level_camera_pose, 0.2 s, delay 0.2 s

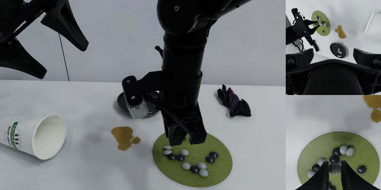R 58 271 305, -2 100 3, -20 -4 98, 14. L -136 134 340, 59 78 20, -81 55 21, 100. Camera 337, 1 52 86, 100 -1 0
R515568326498600503480496598014 L466534335559578520419555521100

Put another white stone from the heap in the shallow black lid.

R508563353485598516509485599009 L466533335
